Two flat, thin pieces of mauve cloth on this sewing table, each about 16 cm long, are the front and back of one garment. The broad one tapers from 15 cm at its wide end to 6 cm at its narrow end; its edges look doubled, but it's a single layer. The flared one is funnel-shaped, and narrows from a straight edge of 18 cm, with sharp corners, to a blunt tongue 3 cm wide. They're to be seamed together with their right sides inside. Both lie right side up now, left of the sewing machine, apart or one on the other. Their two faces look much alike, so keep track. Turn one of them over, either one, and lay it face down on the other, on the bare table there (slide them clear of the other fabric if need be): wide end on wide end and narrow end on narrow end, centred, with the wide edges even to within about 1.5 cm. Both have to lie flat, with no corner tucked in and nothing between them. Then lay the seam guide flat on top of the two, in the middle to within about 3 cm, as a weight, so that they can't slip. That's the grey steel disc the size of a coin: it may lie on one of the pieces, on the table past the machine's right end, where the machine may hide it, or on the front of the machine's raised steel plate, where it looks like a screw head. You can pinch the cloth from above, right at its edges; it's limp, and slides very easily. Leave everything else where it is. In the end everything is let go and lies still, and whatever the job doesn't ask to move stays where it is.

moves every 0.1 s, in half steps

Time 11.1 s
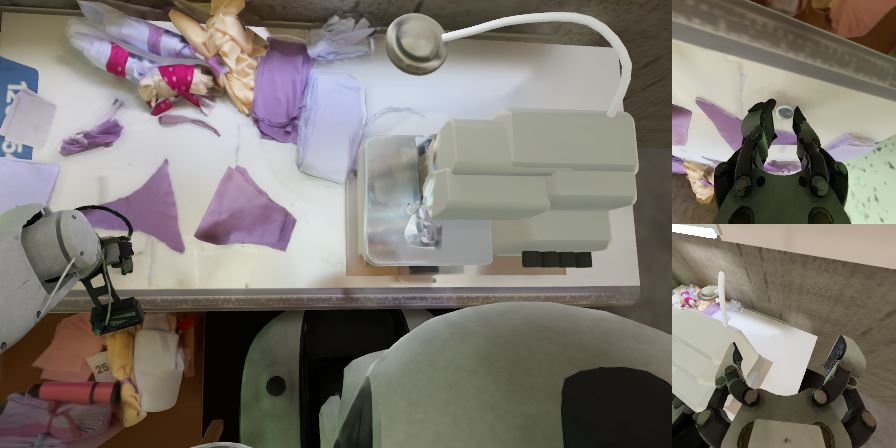C580 R653630311455528585588501547121e640652203 L429712260499600501404499471021e420585213

L501506494
L501504496
L503502496
L501502496
L501502496
L501502496
hold
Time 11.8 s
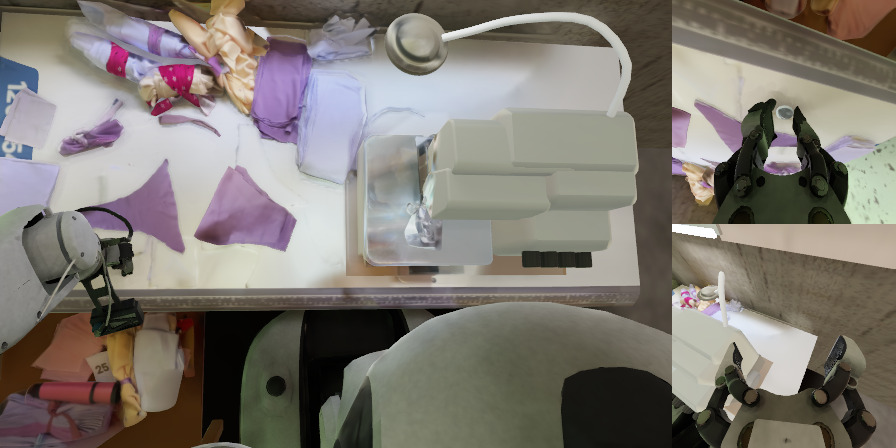C580 R653630311455528585588501547121e640652203 L429712259499600501404499471021e420585213

hold
L502500500500500498514
L500500500500500498510
L498500500500500500508
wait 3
L512458502
